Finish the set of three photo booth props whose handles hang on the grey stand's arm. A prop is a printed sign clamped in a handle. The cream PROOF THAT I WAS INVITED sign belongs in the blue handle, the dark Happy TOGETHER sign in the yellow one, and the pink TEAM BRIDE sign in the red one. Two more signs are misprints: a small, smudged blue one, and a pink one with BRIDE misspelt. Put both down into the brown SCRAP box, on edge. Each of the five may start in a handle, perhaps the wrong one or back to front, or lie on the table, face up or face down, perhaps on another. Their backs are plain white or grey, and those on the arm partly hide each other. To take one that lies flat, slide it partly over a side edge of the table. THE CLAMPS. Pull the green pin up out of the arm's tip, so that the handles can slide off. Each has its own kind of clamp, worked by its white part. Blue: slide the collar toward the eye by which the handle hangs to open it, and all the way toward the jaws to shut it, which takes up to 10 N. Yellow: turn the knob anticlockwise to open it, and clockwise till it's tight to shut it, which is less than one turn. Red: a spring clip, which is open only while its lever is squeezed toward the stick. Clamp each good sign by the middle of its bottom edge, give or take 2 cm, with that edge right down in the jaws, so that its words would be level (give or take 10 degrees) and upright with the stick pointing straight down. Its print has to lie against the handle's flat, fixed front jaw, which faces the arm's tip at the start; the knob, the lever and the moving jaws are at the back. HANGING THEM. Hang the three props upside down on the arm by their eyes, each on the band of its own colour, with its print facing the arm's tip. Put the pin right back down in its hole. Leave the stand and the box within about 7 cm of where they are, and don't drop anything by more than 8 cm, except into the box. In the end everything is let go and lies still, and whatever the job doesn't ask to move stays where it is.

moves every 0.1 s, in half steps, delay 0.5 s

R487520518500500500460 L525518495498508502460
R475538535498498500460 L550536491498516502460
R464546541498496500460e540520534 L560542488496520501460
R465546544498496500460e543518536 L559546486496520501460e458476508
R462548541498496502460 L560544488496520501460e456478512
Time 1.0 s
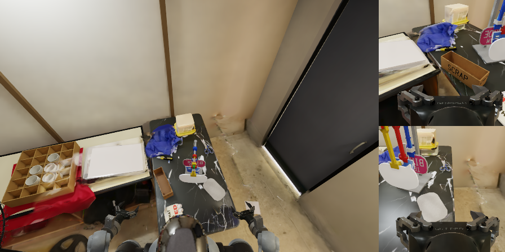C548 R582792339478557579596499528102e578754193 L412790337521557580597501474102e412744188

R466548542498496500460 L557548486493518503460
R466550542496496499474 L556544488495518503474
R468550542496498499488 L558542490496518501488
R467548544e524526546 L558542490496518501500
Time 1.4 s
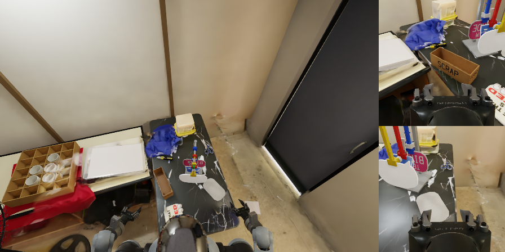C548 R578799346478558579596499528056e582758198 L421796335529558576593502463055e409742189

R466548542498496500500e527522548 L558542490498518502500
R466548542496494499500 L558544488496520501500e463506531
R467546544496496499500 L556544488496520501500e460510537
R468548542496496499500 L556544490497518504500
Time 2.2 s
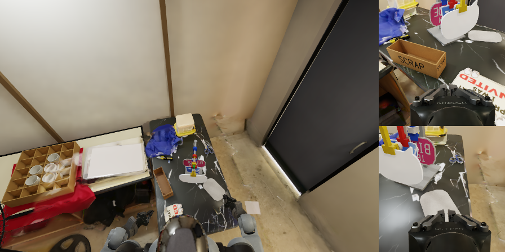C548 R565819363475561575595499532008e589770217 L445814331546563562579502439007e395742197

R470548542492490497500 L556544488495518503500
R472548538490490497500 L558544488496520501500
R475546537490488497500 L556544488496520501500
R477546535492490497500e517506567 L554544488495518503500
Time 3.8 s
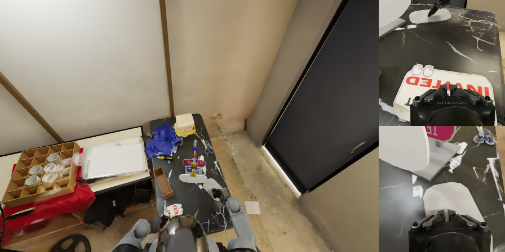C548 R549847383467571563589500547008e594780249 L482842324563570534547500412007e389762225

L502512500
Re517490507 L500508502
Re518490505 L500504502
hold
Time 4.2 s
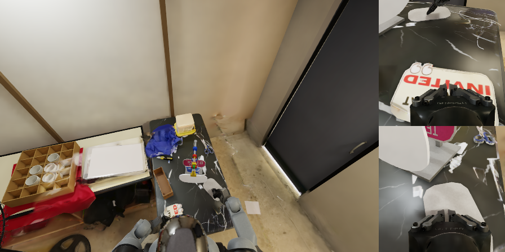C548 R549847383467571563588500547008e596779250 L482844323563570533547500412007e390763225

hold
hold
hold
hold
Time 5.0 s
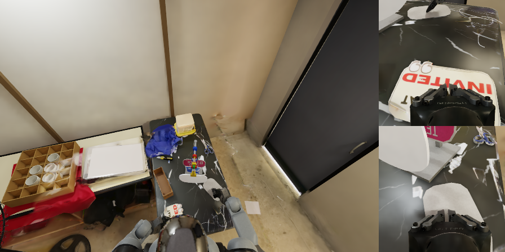C548 R549847383467571563588500547008e598778251 L483846324563570533547500412007e390763225

R500514500 L500512500
R500516500 L500516500
R500514498 L498514498
R501514496 L496510497
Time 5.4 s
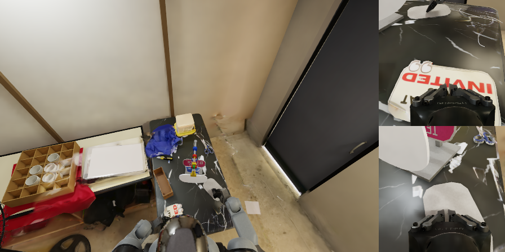C548 R549847383467571563588500547008e598778251 L483847323563570533547500412007e391764225

R501514494 L495510495
R501514492 L495510495
R528512490 L464510495
R556512488 L434510493
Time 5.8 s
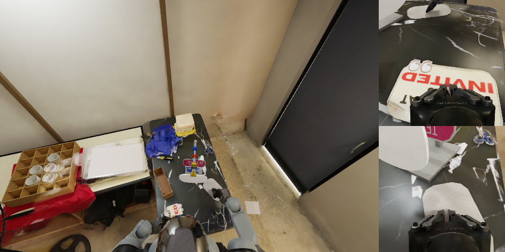C548 R549848384467570563588500547008e598778251 L483848324563570534547500412007e391764225

R554514490 L442512496
R556516492 L444514494
R562516489 L431514490
R556518490 L440514493
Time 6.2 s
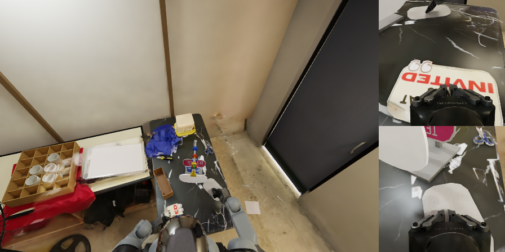C548 R549848384466569564588500547007e598778251 L483848324564569534547500412007e391764225

R552518489e529480498 L445514492
R552518487e531478498 L441516492
R561520486497502495500 L438516493497500506500
R538520487 L459518492495500505500
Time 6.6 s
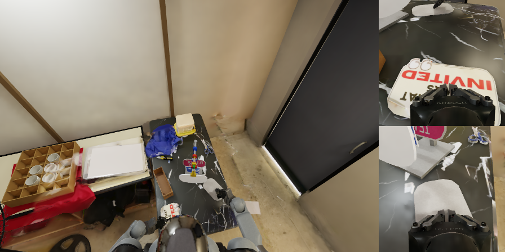C548 R558848384465569563588501548007e602775250 L473848324564568534547500412007e387759224

R532520486494502497500 L465516491
R534520487494502497500 L461516490
R538518487494502497500 L459514490
R532522486 L465514491
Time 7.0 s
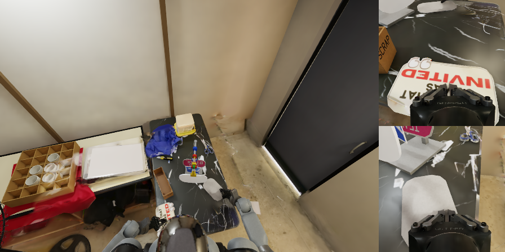C548 R567848384465569564588500547007e607771250 L463848324564568534546501411007e383755224

R528520486 L471514490
R526520488 L473516490
R526520486e514488500 L473516490
R526520488e516486500 L473516490
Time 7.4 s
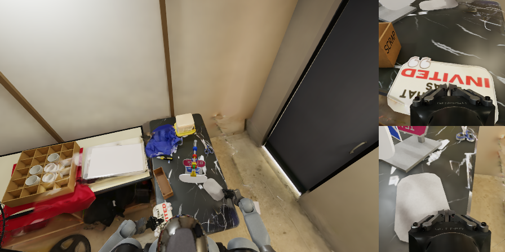C548 R571848383465569564588500548007e609770250 L459848324564569534546500411006e381753224

R526520488 L473514490
R520520489 L475514490
R516520488 L481514491
R516518488 L485514492
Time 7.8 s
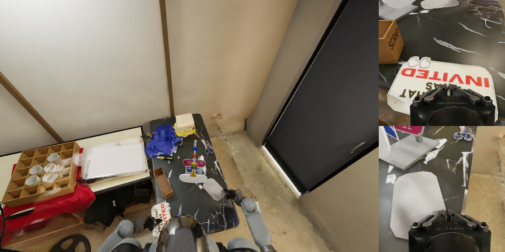C548 R574848383465569564588501547007e610769250 L456848324564569534546500411006e380751224

R514518488 L485514492
R514518488 L485512492
R512518488 L485512492
R512518488 L487512492
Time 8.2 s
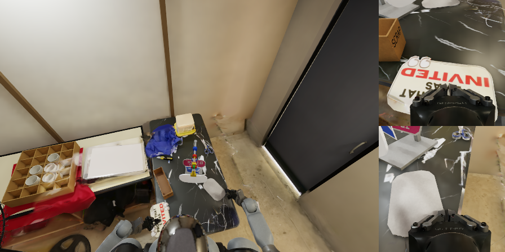C548 R576848383465569564588500547007e612767250 L453848324564569534546500411006e379751223

R512518488 L487512492
R512518488 L487512492
R512518488 L487512492
R512518488 L487512492
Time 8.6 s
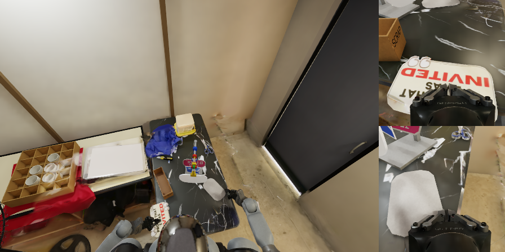C548 R576848383466569564588500547007e612767250 L453848324564569534546500411006e379750223

R507514491 L487510492
R507514491 L487510492
R507512491 L489510490
R507512491 L489510490
R507512491 L491510493
R505510491 L491512493
R481494491 L491512493
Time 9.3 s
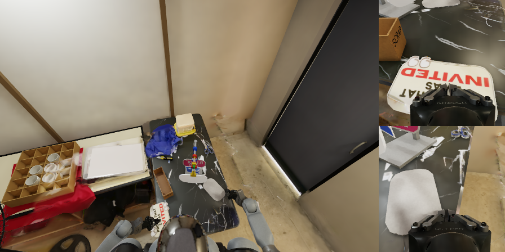C548 R577848383466569563588500547007e612767250 L453848324564569534546500411006e379750223

R454480493 L491510493
R426480497 L491510493
R415482504 L491510493
R423490503502498500500 L491510493
R434488507 L491510493
R445490506e494508513 L491510493
R453490505e498502514 L491508493
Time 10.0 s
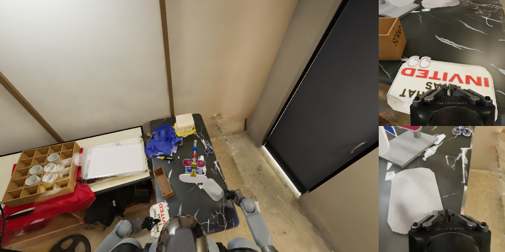C548 R573848381468572562589500546007e611768250 L453848323564569534546500411006e379750223

R461492503 L491508493
R469492504 L491508493
R473492504 L491510493
R481492505500500500500 L491510493
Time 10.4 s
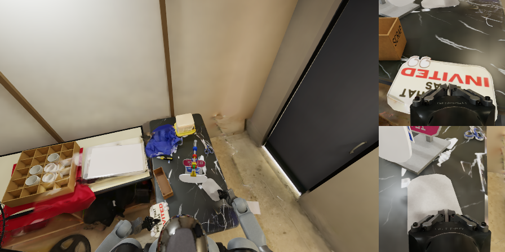C548 R559847381468572562589499546007e607772250 L453848323564569534546500411006e379750223

R485498504e512492514 L491510493
R489500505e516490516 L491510493
R493506503 L491510493
R491506505 L491510493
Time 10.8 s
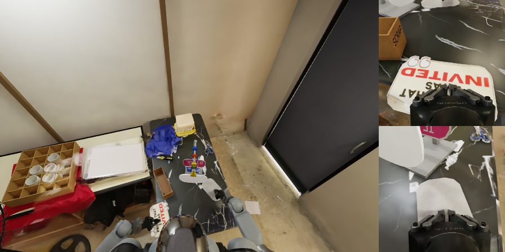C548 R553846381468572562589500546007e606772252 L453848323564569534546500411006e379750223

R491506505 L491512493
R494504501 L491512493
R496504499e511492510 L491512493
R496504497e511492510 L491510493
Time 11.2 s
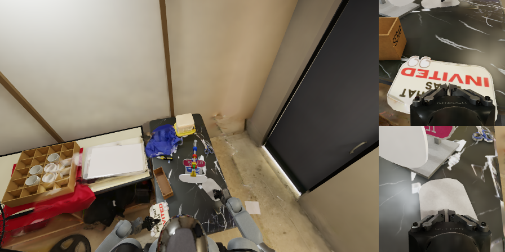C548 R551847381468572562589499546007e607772253 L453848323564569534546500411006e379750223

R496504497 L491510493
R496504497 L491510493
R498504498 L491508493
R499504496 L491508493
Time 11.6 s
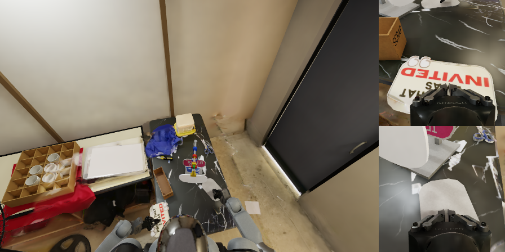C548 R550848382468571562589499546007e607772254 L453848323564569534546500411006e379750223

R499504496 L491508493
R499504496 L491508493
R499504496 L491508493
R499504496 L491508493
R499504496 L493508493
R499504496 L493508493
R499504496 L493510493
R499506496 L493510493
R499506496 L493510493
R499506496 L493510493
R499506496 L493510493
R499508496 L493510493
R499508496 L493510493
R525506493 L493510493
R553504494 L493510493
R576504495 L493510493
R579504495 L493510493
R569504496 L493510493
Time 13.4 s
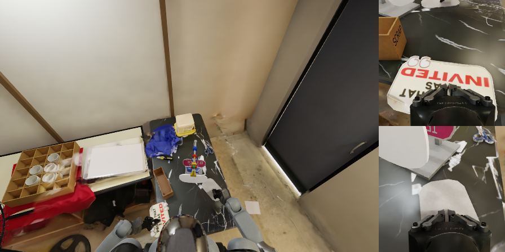C548 R550848383468571563589499546007e608771255 L453848323564570534546500411006e379750223

R559506496e528470502 L493510493
R547508497e524476503 L493510493
R531508496 L493510493
R525508497498500500500 L493510493
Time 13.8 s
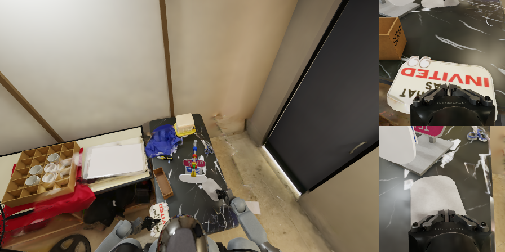C548 R559848382467571562588500547007e613767254 L453848323564570534546500411006e379750223

R529508496 L493510493
R533508497 L493510493
R527506496 L493510493
R521508495 L493510493
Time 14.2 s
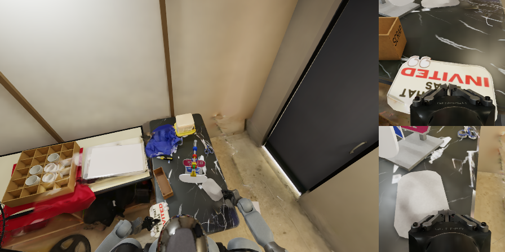C548 R569848382467571563588500547007e617762254 L453848323564570533546500411006e379750223

R517510494 L493510493
R514506498 L493510493
R516506498 L493510493
R517506496 L493508493
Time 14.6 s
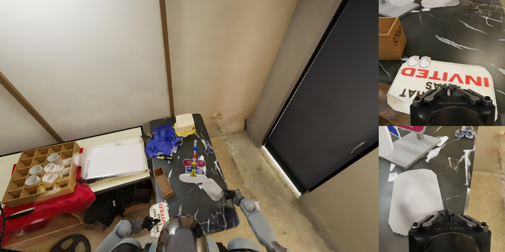C548 R573848382467571562588500547007e619761254 L453848323564570533546500411006e379750223

R510506497 L493508493
R507506497 L493510493
R505506497 L493508493
R505508497 L493508493
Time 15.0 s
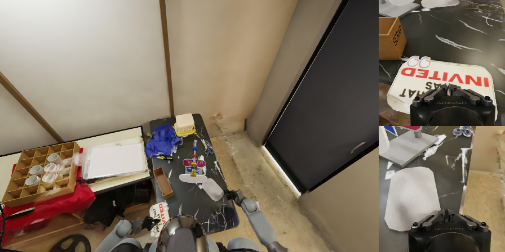C548 R576848381467571562588500547007e619760254 L453848323564570533546500411006e379750223

R505508497 L493508493
R505508497 L493508493
R503508496 L493508493
R503506494 L493508493
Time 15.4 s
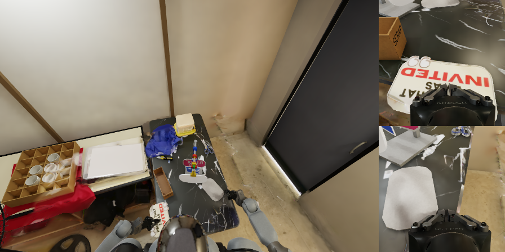C548 R577848381467571562588500547007e620760254 L453848323564570533546500411006e379750223

R503506494e506494503 L493508493
R503508494 L493508493
R503508496 L493508493
R501506496 L493508493
R501508494 L493508493
R501508494 L493508493
R497478493498494498540 L498466502498500500525
R491448493499490494540 L503426508498502500525
R484450498499484490534 L521418533503508494518
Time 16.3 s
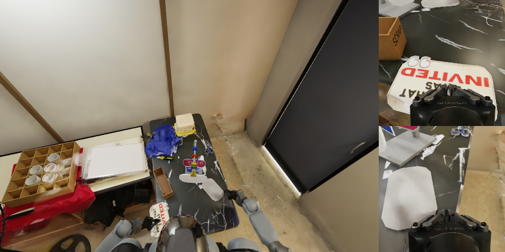C548 R577848382467571562588500547007e621759254 L453848323564570533546500411006e379750223

R474468500499480490515 L534436545503512490505
R474486498499478490506 L531452549501512490500
R482488501501488494500 L516474529501508496500
R484492502499488494500 L516474529501508496500
R478496497499480490500 L527464536499510492500
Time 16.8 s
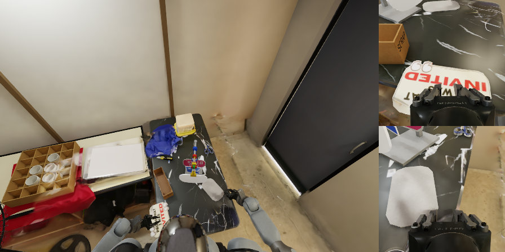C548 R577844380467573560586498551041e623756254 L453840325564570532546499411029e377747224

R476494501500478488500 L529454553501510490500
R482494501499486492500e511484524 L516476529501506496500
R480492501499486492500e510484526 L516476529501506496500
R480494497499480490500 L527464536501510492500
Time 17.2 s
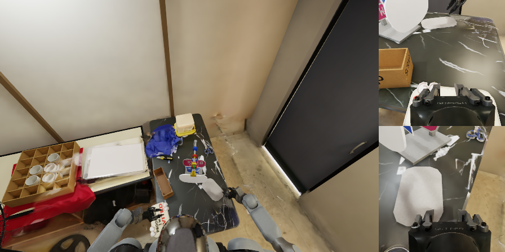C548 R574842379465576555579493561051e625753258 L458831333570565528539498408031e376751232

R472494498499478490500 L531452553503510490500
R482494501499486492500 L518474529501506494500
R480494499499486492500 L518474529499506494500
R476494497499480490500 L527466536499508490500
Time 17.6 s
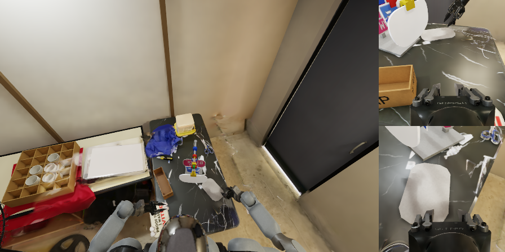C548 R571842378465580549571488570051e627751262 L463824340575562524534496406031e376755240

R472494498499478490500 L531454553504508488500
R480494501499486494500 L518476529501506494500
R478494499499486494500 L518474531501506494500
R476496499499480490500 L525464538499508492500
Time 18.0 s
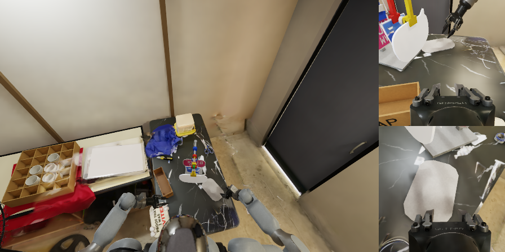C548 R568842377466583544561484578051e627749267 L468817348579557520528496404031e377759249

R470494498500478488500 L529454549501510490500
R478494501499486494500 L518474531501506494500
R478494499499486494500 L518474531501506494500
R480496499499480490500 L525464536499508490500
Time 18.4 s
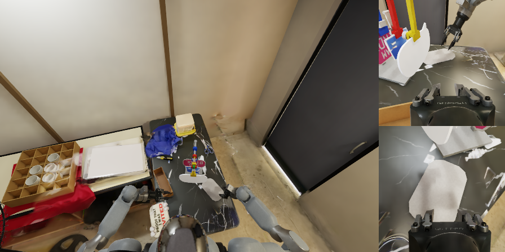C548 R565842376466586538549481585051e627749271 L473810356584552517522496403031e380763259

R470496498497478490500 L531454551502510488500
R476494501499486494500 L516476531501506494500e506492545
R480494501499486494500 L516474531501506494500e502486545
R480496495499480492500 L521468537501508494500
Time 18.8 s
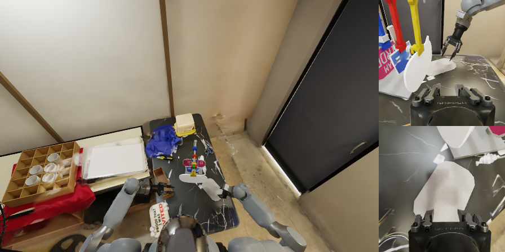C548 R562842375469589533537479590051e627748276 L478803363587548512516496401031e384765269

R472496498499478490500 L531456551501510490500
R480496499499486494500 L518474531501506494500
R476494501499484496500 L516476533501504494500e504482543
R478496497497480492500 L523466538499508492500e510474558
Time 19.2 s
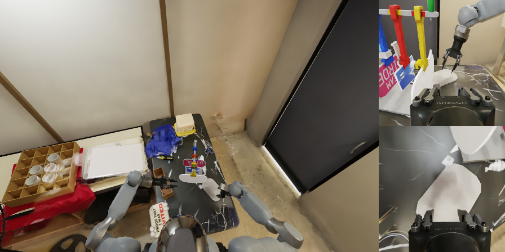C548 R558843374471592528525479595051e625748281 L484795371591542508510496401031e388766280

R472496496497478490500 L525458550501510490500
R480496499499484494500 L516476531501506494500
R480498499499484496500 L516478533499504494500
R480498497497480492500 L523466540499508492500e520470557
